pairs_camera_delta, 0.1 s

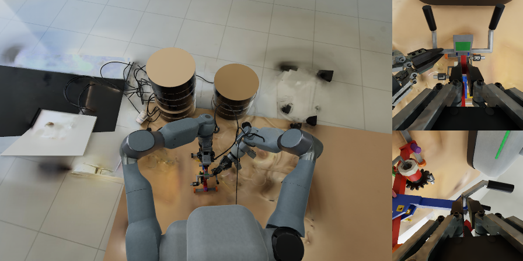R 102 240 1237, -66 71 26, 5 38 -92, 9. L 55 205 1217, 5 78 62, -100 7 -2, 7. Camera 1517, 0 -40 -92

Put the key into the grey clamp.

R: position x=+0 y=+0 z=+0 rotation rx=+0.0 ry=+0.0 rz=+0.1 grip=-9 | L: position x=+0 y=+3 z=+6 rotation rx=+0.0 ry=+0.0 rz=-0.1 grip=-7
